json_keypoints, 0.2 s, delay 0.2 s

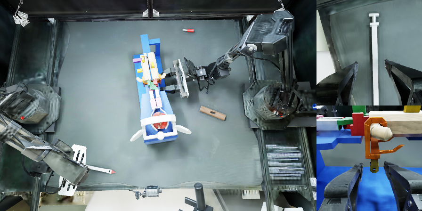R 79 -22 67, -19 98 -1, 98 19 2, 33. L -228 281 54, 5 44 -90, 98 -20 -4, 44. Camera -198 -18 812, 25 -1 -97, -2 -100 1
{"right": {"points": [101.9, -139.7, 68.6, 52.6, -27.1, 66.9, 104.7, -16.9, 67.8]}, "left": {"points": [-234.0, 228.9, 161.6, -196.5, 275.0, 52.5, -259.3, 287.7, 55.1]}}

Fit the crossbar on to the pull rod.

{"right": {"points": [86.0, -178.1, 98.6, 35.1, -67.6, 72.5, 100.1, -57.2, 72.8]}, "left": {"points": [-234.0, 229.0, 161.5, -196.4, 275.1, 52.5, -259.3, 287.8, 55.1]}}
